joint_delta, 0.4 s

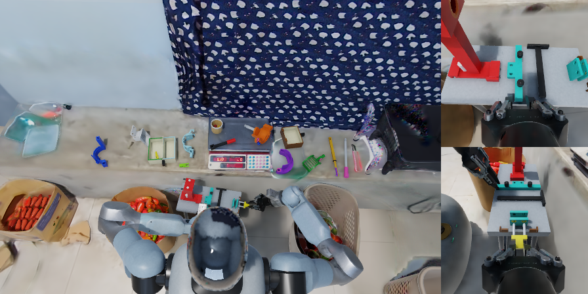R joints -43 42 -6 89 6 -12 -58, 400 -142 -73, 8 65 -76, 99 -12 0, 16. L joints 8 -49 73 -118 -100 -3 -72, 356 78 -71, 51 -6 -86, -11 -99 0, 29. Camera -88 -12 1334, 52 2 -85, 4 -100 0

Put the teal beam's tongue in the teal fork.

R500500500500500500500484 L501499503506503501506471
